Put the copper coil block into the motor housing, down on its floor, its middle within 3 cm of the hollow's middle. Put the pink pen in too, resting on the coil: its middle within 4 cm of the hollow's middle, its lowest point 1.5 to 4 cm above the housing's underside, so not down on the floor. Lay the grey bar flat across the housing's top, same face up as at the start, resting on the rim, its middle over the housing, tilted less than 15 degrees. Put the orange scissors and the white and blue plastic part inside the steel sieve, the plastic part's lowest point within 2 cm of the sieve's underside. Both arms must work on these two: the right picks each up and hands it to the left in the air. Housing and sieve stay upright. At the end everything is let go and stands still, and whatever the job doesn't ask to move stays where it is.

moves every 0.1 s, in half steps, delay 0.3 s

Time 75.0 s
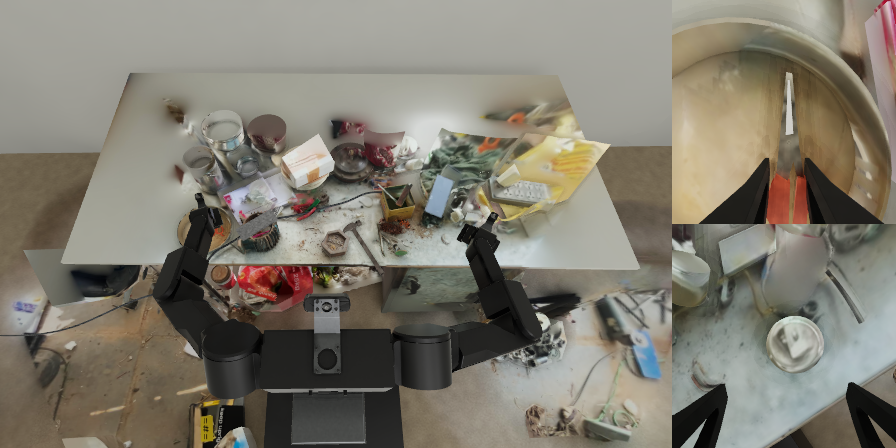C562 R630809397522590536584502445084e627748307 L380820422488594533593500536024e385749333

R505514498 L501516492
R505510498 L500512491
R505510498 L500512491
R506512496 L500512491
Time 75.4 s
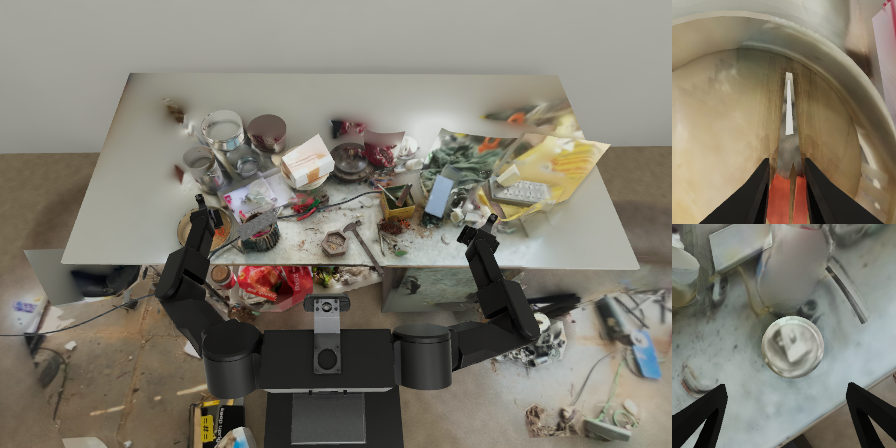C562 R631812397522591536583501445084e626749307 L380822422487594533593500537024e386749334

R506512496 L500512491
R503508497 L501510494
R500504500 L500506496
hold
hold
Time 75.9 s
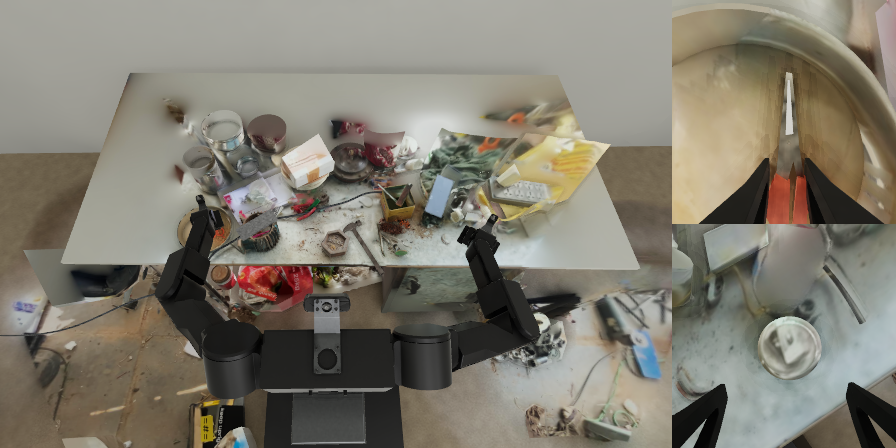C562 R632813397523591535583500444084e626749307 L380823421487594532593500536024e386750334

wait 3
R508514506 L502500501500502500519
R514526513 L502500501500500500519
R520536514 L500500500500500500517
R518536513
R518530508
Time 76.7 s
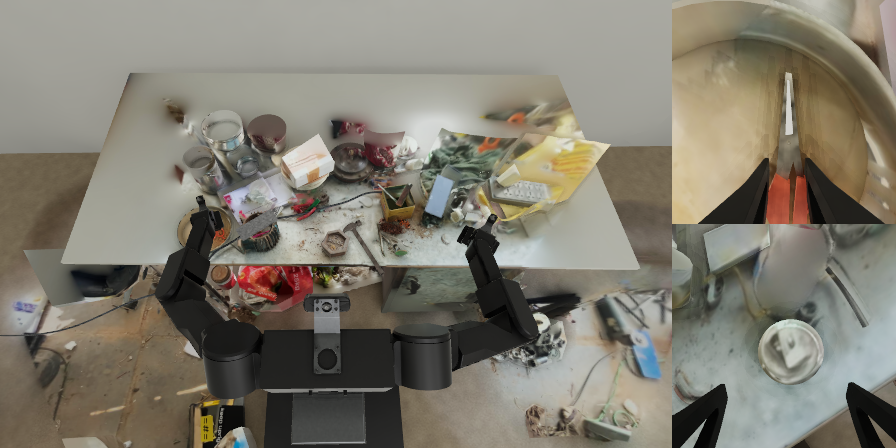C562 R632814397523591535584500445084e625749308 L380823421488594532593500536025e386750333

R515526507
R511522505 L499482497
R508522506 L500466496
R505514502 L503440493
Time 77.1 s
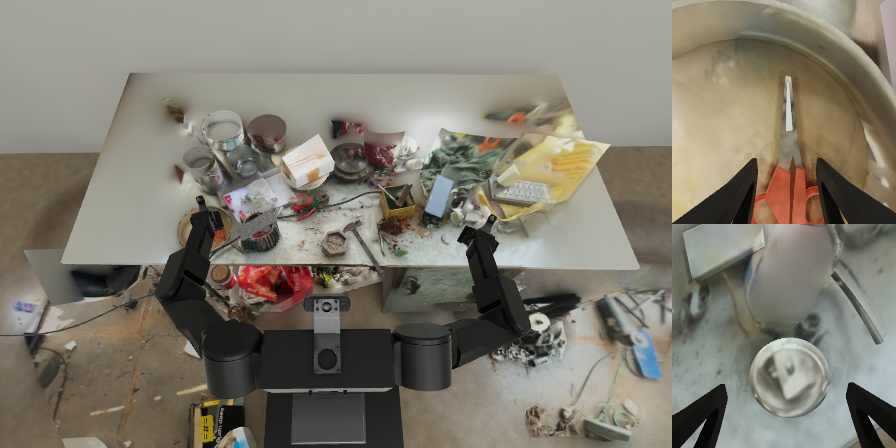C562 R635821401523591535583500445084e622752312 L380823421487594532593500536042e386750333

R504506500 L498420490505502498500
L495438496505502498500
R502498501500502500460 L509440495509504495500
R502498501500502500460 L524434491509506491500
